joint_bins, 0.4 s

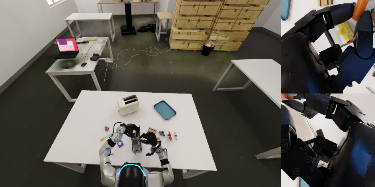R joints -3 -34 13 -9 -19 -35 -11, 265 -40 188, 26 89 -37, 34 28 90, 27, tips 5 67 131, 3 103 127, -40 44 61. L joints -49 32 -31 -6 2 32 -51, 285 2 169, -52 -38 -76, -69 71 11, 10, tips -1 -79 128, -1 -93 130, -41 -42 56. Camera -64 -54 1088, 67 3 -74, 4 -100 0

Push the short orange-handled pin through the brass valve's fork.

128 128 128 128 128 128 128 90 128 128 128 128 128 128 128 128 128 128 128 128 128 127 128 128 0 128 128 128 128 128 128 128 128 128
